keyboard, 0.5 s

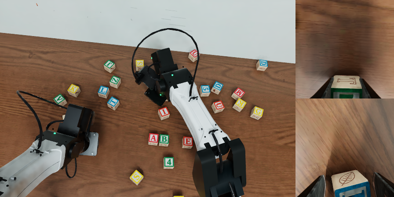R 52 752 421, -16 91 39, 60 -22 77, 50. L -172 754 234, 3 94 34, 100 0 -8, 29. Camera 777, 2 89 46, 100 -3 0

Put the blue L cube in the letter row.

R> s1 x31 L> z18
